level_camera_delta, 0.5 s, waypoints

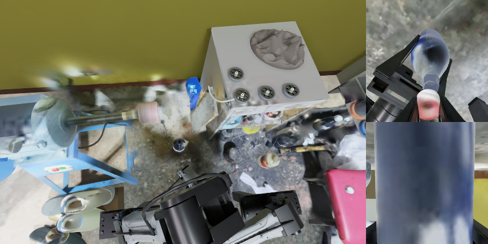R 88 913 -32, -2 38 92, -100 1 -3, 64. L 87 798 -38, -2 100 0, 75 2 66, 20. Camera 1006, 3 95 32, 100 -3 0

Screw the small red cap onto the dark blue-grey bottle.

R498500500500500501460 L490518501499500503480
